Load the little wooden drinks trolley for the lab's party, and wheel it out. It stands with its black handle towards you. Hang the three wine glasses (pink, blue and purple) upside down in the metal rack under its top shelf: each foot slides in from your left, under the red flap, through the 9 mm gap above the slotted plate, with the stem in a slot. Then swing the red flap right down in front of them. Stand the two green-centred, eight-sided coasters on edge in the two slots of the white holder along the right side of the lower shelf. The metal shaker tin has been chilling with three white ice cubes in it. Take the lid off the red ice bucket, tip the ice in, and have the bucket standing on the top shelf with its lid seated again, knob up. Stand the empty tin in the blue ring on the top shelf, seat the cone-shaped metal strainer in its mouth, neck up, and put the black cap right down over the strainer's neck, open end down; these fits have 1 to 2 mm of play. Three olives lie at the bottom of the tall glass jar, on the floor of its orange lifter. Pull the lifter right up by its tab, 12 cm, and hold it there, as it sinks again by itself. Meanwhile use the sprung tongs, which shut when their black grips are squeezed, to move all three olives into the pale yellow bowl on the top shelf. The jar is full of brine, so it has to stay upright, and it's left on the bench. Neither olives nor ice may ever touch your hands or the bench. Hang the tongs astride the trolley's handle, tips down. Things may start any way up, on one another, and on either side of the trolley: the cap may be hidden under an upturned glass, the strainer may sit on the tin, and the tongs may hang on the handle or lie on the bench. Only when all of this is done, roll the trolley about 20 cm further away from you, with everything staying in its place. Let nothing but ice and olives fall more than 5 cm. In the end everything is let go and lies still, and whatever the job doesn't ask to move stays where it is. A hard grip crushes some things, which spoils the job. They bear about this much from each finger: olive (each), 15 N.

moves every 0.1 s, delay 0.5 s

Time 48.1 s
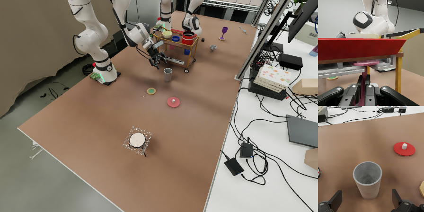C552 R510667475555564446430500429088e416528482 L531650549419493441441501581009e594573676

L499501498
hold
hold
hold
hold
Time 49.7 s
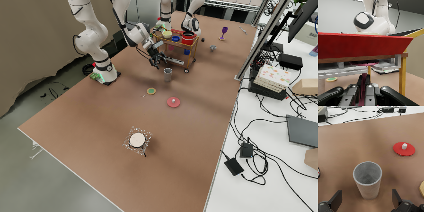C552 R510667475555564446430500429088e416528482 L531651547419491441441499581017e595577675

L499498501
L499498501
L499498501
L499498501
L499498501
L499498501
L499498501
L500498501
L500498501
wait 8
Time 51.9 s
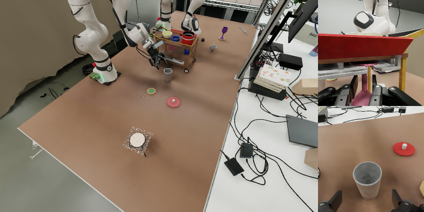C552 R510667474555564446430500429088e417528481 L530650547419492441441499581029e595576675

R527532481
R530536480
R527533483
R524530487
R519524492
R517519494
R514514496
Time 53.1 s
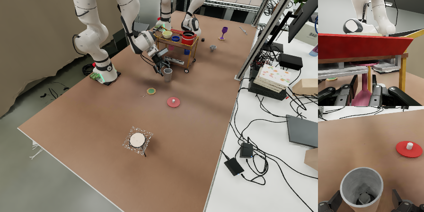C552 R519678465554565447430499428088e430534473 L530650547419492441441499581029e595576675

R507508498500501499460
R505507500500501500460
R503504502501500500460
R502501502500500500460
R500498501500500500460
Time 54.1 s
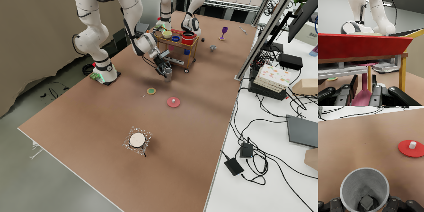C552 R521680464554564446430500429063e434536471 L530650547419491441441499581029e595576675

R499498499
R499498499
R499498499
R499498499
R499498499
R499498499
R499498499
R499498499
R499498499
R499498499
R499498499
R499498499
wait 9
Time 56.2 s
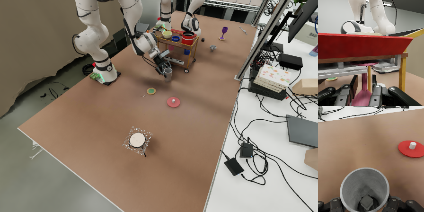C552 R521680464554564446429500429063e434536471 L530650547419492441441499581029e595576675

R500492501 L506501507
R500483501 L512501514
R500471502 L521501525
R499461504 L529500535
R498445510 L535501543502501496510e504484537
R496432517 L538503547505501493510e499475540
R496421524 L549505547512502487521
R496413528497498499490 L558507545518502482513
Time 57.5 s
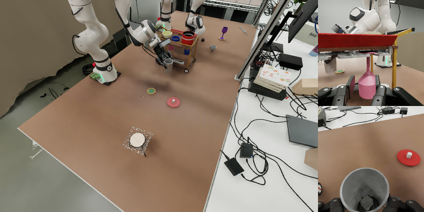C552 R522655471552567447428501431063e412528481 L551653561422499438438500578048e595569687

R512430547510503507490 L583516513526498475508
R519439551516505511490 L584518509525497475514
R525447554520506515490 L586520507525496475507
R531462557524508519490 L588522505524495475511
R538476561527509522490 L590523504524495475505
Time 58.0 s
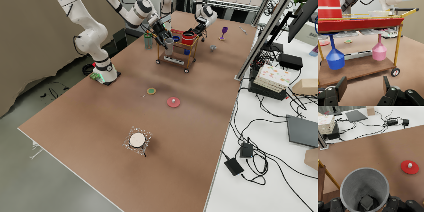C552 R523627485554567449429504430063e390525491 L577656570426533441437499578067e586555690

R545495562528511525490 L590524503524494474505
R552510561529511527490 L589526501523494474500
R557527558528511528490 L580529498521494476500
R561539555527511528490 L571532497519494478500
R558549546521510524490 L554533496513495485500
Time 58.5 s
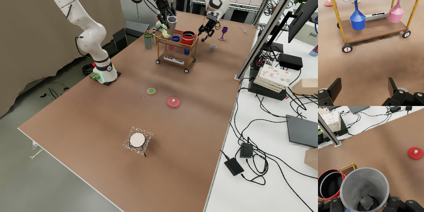C552 R528599507543584466422516439063e390526490 L610661574445571455435497576087e581552683

R553553539516509520490 L541533496508495490500
R541548529510507514490 L528527497504496494500
R529539521506505511490 L521522498503497496500
R516525513502504508490 L516517498502497497500
R508514507500503506490 L513514498502497497500
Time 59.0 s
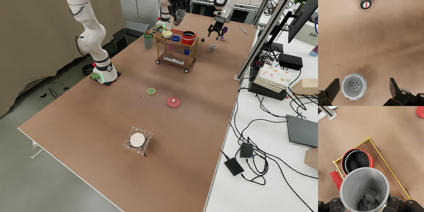C552 R544602525519598494412514454063e417529485 L635665576470592473431499573087e580555675

R503508503499503505490 L511513498502497497500
R501508500498503505490 L511513499502498497500
R500510498498503505490 L509512498502498497500
R500511498498503506490 L506509497
R502511498498502505490 L502505497
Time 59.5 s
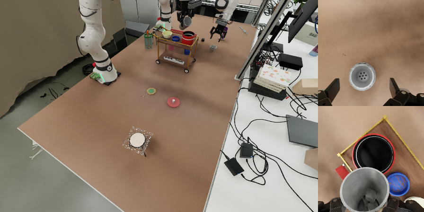C552 R555613532511599504410511459063e437538484 L640669575473593474430499572087e582559672

R504509499499501503490 L500501498
R504505500 L500498500
R502501500 L499497501
R500498499 L499497501
R498496499 L498498502
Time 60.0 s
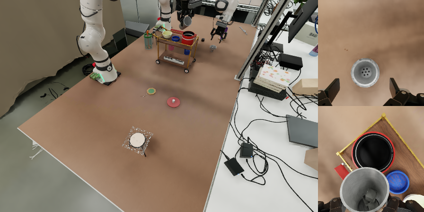C552 R554614532507600502409508460063e439539484 L643673575476594476429500570087e583560671

R497497500 L498499502
R497498499 L499499502
R497499499 L499499503
R497499498 L499499503
R497499498 L499499502
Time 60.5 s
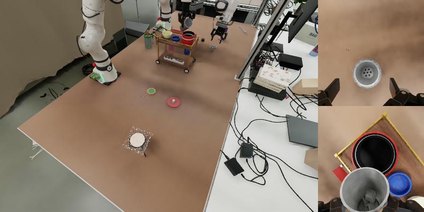C552 R556616532506600502408506461063e442541484 L643673574476594476429500570087e583561671

R497499498 L498499502
R497499498 L498499502
R497500498 L498499502
R497501498 L498500502
R498502498 L498500502
R499502499 L498499502
R500501499 L499499502
L499499501
hold
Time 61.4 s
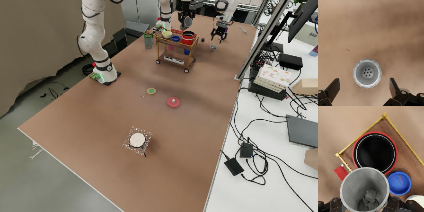C552 R556615533506600502408506460063e441541484 L643673574476594475429500570087e583561671

hold
hold
hold
hold
R499500502505500501490
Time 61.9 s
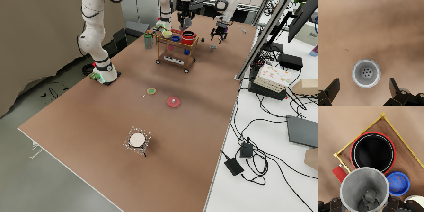C552 R555615532506600502408506460063e441541484 L643673575476594476429500570087e583561671

R497501502510500503490
R495501503519500507490
R493501503526499509490
R496499502529499510490
R499498501531499510490
R502497504529499509490
R503497507528498509490
R503498508525498509490
R502498509523497509490
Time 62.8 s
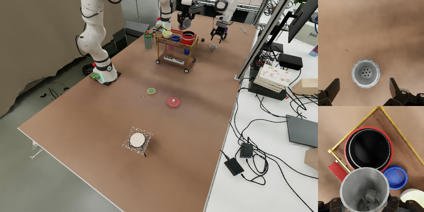C552 R553616532498598522407506463063e441541480 L642672575476594476429500570087e583560671

R503496509521497508490
R505493508521497507490
R507490507521498507490
R507489505521498507490
R508488504522498507490
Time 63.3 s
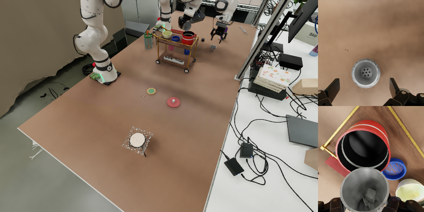C552 R552616530489586550406508467063e443542472 L642672575476594476429500570087e583560671

R508487503522498507490
R509487503522498507490
R509487502522498507490
R509487502522498507490
R509487501522498507490
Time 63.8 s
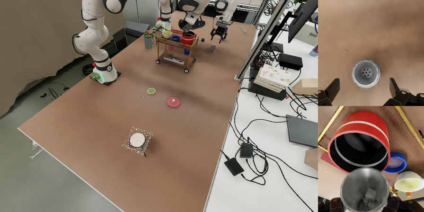C552 R552615530483574565406507468063e446546466 L642672575476594476429500570087e583560671

R509486500522498507490
R510486500523498507490
R510486499523498506490
R510487498523499506490
R510487497522499506490
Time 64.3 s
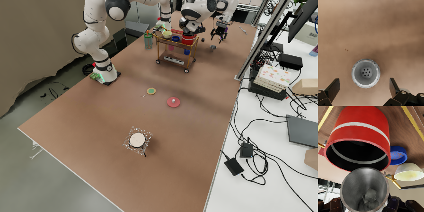C552 R552613529478558579405506469063e450552460 L642672575476594476429500570087e583560671

R510487496522499506490
R510487496521499506490
R510488496519499505490
R509490497515499503490
R508490498511499502490
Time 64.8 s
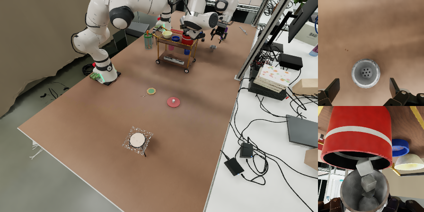C552 R553612528475538589405505471063e455559455 L642672575476594476429500570087e583560671

R507490499508499501490
R506490499507499500490
R506491499506499500490
R505492499506499501490
R505495499505499501490
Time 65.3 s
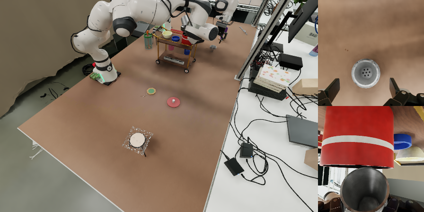C552 R554611527473524593404505471063e457565451 L642672575476594476429500570087e583560671

R505498499504500501490
R504499501
R502500502
R500499502
R499499502
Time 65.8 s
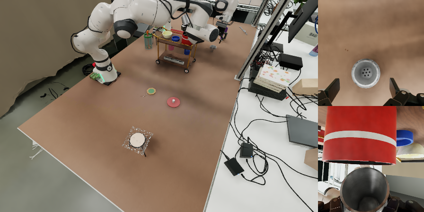C552 R554608527472520594405506471063e458567450 L642672575476594476429500570087e583560671

R499499501
hold
hold
hold
hold
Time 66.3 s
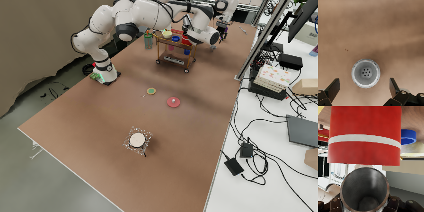C552 R556608527472517595405506471063e460570450 L642672575476594476429500570087e583560671

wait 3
R499493499
R498485499498500500490
R496481499489500497490
R494478500481501494490
R491482500469501491490
R489487501460502488490
R488495502454503486490
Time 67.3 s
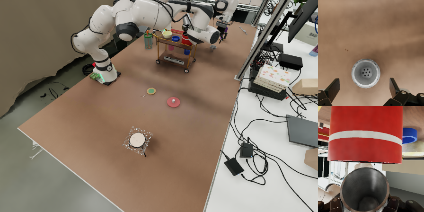C552 R556607527472517595404506471063e459568450 L642672575476594476429500570087e583560671

R488501502453503485490
R487507500452503485490
R488511497453503485490
R489515495454503485490
R490516494455503485490
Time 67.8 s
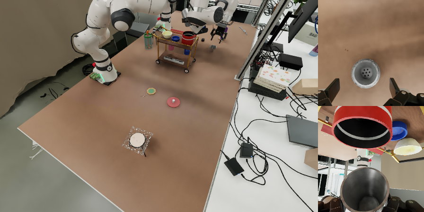C552 R553598527475548584405504469063e453556458 L642672575476594476429500570087e583560671

R491517494456503484490
R491517494456502484490
R491518494456501484490
R491518494456500485490
R492520495457500485490
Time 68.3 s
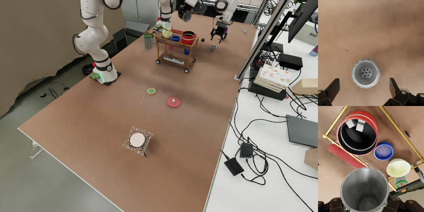C552 R549598528486587547405501469063e442542472 L642672575476594476429500570087e583560671

R492521496457499486490
R489523495457499487490
R489523495456499487490
R491525497460499489490
R494527499464498490490
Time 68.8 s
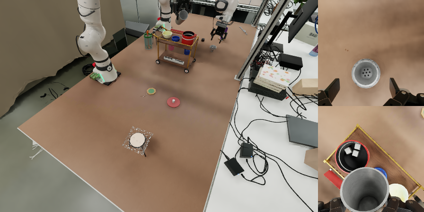C552 R544602527504599487404500474063e433536486 L642672575476594476429500570087e583560671

R498525500473498493490
R501522500480497496490
R504515500488497499490
R506509500493497500490
R506505502496496501490
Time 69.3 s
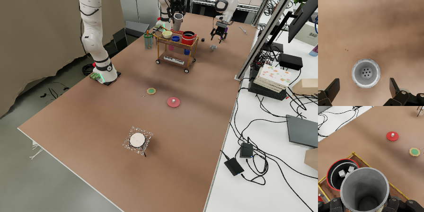C552 R537608526516577438403501476063e433537496 L642672575476594476429500570087e583560671

R505503503497496501490
R504504505497496501490
R504504505497496501490
R503505505497496502490
R502505504498497502490
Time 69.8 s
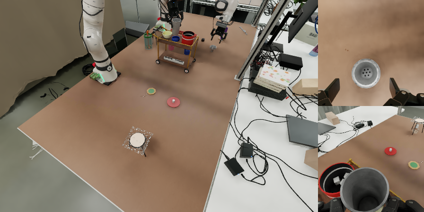C552 R536613524518566427403502478063e436541500 L643673575476594476429500570087e583560671

R502504503499498502490
R501501501
hold
R501497500
R501497501
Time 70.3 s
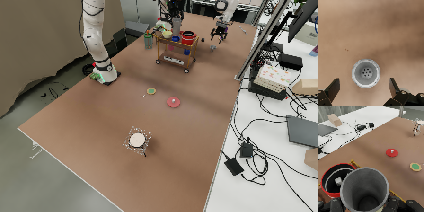C552 R537614525520564426403502475063e436541501 L643673575476594476429500570087e583560671

R501498500
hold
hold
hold
hold
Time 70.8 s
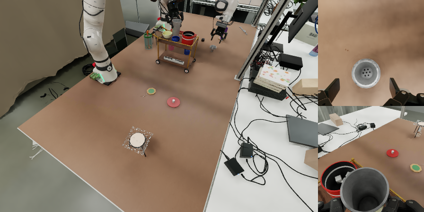C552 R537614526520563425403500474063e437542501 L643673575476594476429500570087e583560671

hold
hold
hold
R499505501
R500510501
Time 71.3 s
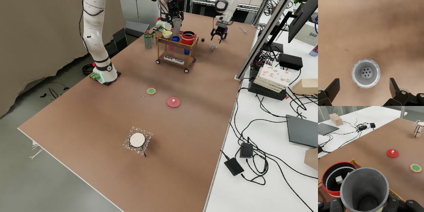C552 R538613525520564426403500474063e437542501 L643673575476594476429500570087e583560671

R500514501
R500517501
R500517501
R500516501
R500511501
R501508501501500497490
R501505501501500497490
R501504501501500496490
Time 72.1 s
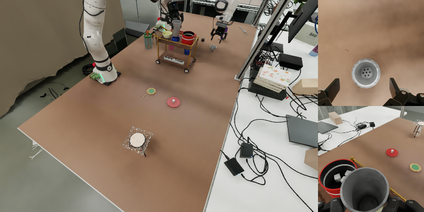C552 R537617525519564425403498474063e438543501 L643673575476594476429500570087e583560671

R501504501501500496490
R501504501501500496490
R501504501501500497490
R500503500
R500502499
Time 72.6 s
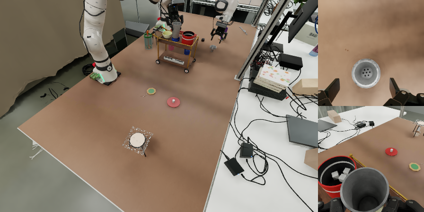C552 R537619525518564425403497474063e439543502 L643673575476594476429500570087e583560671

R500501498
R500501498
R500501498
R500501498
R500502498
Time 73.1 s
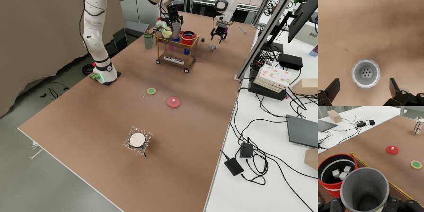C552 R537621526519564426403500475063e439543502 L642673575476594476429500570087e583560671

R500502498
R500502498
R500503498
R500504498
R500505498
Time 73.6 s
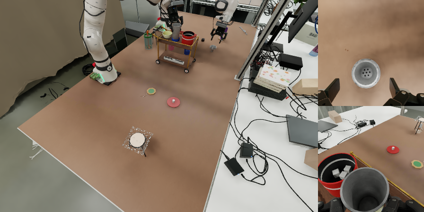C552 R537622526520564426403500475063e439543502 L642673575476594476429500570087e583560671

R500506498
R500507499
R500507499
R500507499
R500508499
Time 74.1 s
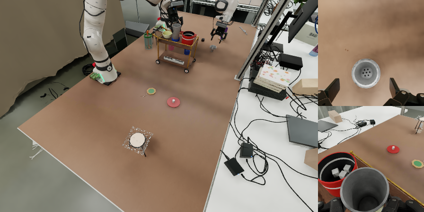C552 R537623526520564426403501474063e439543502 L642673575476594476429500570087e583560671

R500507499
R500505499
R500504499
R499503499
R499503499
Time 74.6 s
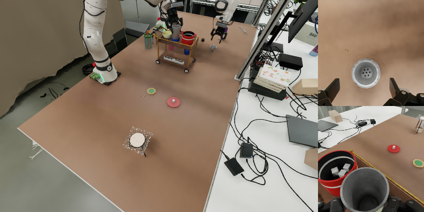C552 R538625526521564426403501474063e439543502 L642673575476594476429500570087e583560671

R499503499
R499503499
R499503499
R499503499
R499503499
R499503499
R499503500
R499503500
R499503500
R499503500
R499503500
R499503500
R499503500500500501518
R499503500500500501518
R499503500500500501518
R499501501500500501511
R499497503
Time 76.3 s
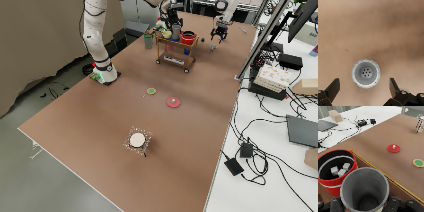C552 R538625526521564426403501474063e440544502 L642673575476594476429500570087e583560671

R500493504
R500492504
R500492503
R499493502
R499495500
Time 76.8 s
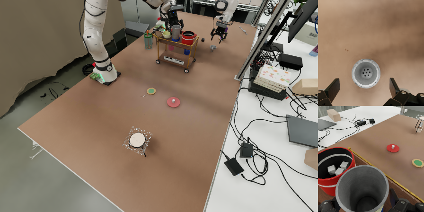C552 R537628525519563425403499475081e440544502 L642673575476594476429500570087e583560671

R498497499
R498499499
R498500499
R499500498
R499500498
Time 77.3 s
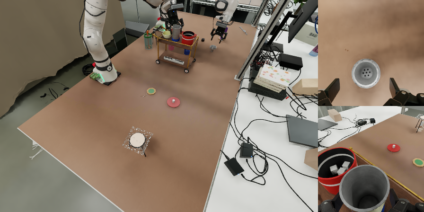C552 R538626526520564426403501474081e440544502 L642673575476594476429500570087e583560671

hold
hold
hold
hold
L499508500
L498516499
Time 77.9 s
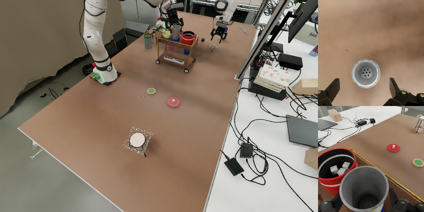C552 R538626526520564426403500474081e440544502 L642673575476594476429500570087e583561671

L496525496
L494533493
L496531491
L498527490
L501520492
L503514493
L504509494498499497500
L505505495498499497500
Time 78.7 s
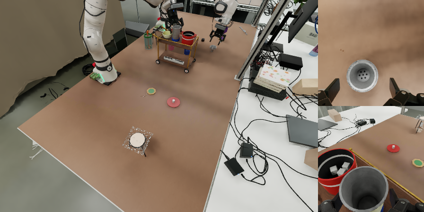C552 R538626526520564426403500474081e440544502 L640679574474594477429498571087e584563670

L505504495
L505504496
L504504496
L504504496
L503504497499500498460
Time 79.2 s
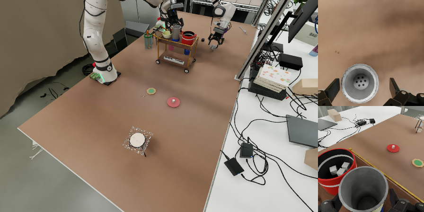C552 R537626526520564426403500474081e440544502 L639684573474594477429498571087e585565668

L501503498500500499460
L500502500500500500460
L500500500500500500460
L500499501500500500460
L500499501500500500460
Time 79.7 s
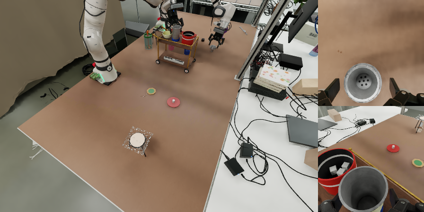C552 R537626526520564426403500474081e440544502 L640684572476594476429500570085e585566668

L500499501500500500460
hold
hold
hold
hold
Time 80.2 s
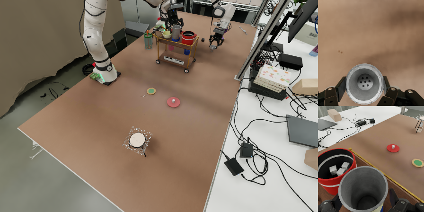C552 R537626526520564426403500474081e440544502 L640685572476594475429500570066e585566668

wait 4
R498493508 L500491501
R496487516 L500482501
R492477527 L496469500501497504490
R490469535500500499500 L492456500502494509490
R491460548499494494491 L477439501506488519490
R492455558499489489491 L466426501509483528490
R498448565498482483488 L456419501512480533490
R502442568498478479495 L450417501513479535490
R510440569498475475491 L446420502516479535490
R517441568499473472495 L443422504518480535490
